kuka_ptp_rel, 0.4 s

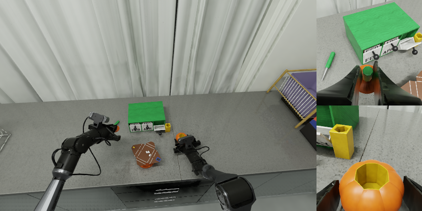R joints 11 93 -32 -1 -36 1, 406 -194 42, 91 22 -35, 25 -97 4, 70. L joints -13 78 -77 -21 42 19, 381 154 232, 73 -39 -57, -47 -88 1, 11. Camera -50 -27 854, 66 -4 -75, -7 -100 0

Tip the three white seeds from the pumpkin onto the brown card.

R: PTP_REL {A1 -0.14, A2 2.30, A3 1.06, A4 0.42, A5 -3.45, A6 0.45}
R: GRIP(56.0)
L: GRIP(0.0)
